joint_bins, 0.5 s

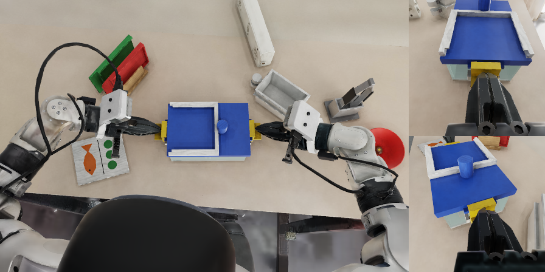R joints -42 -61 47 20 49 -11 58, 300 -102 65, 15 87 -47, 99 -16 2, 0. L joints -29 61 -30 4 -38 4 -62, 267 103 60, 15 -88 -45, -98 -17 2, 0. Camera 76 -27 682, 30 5 -95, 17 -99 0

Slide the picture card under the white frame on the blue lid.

126 125 122 151 133 119 153 0 135 141 137 140 120 114 110 0
